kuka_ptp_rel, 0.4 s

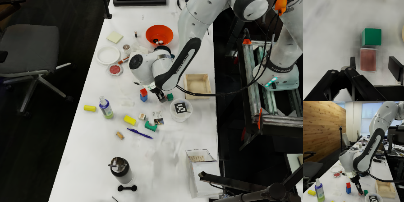R joints 6 49 8 -102 -10 129 -7, 517 118 46, -36 -11 -93, -45 89 7, 57. Camera 520 697 1056, 5 -47 -88, -99 -11 1

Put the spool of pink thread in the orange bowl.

PTP_REL {A1 0.01, A2 1.08, A3 -0.13, A4 -0.06, A5 -0.21, A6 1.04, A7 -0.06}
GRIP(57.1)
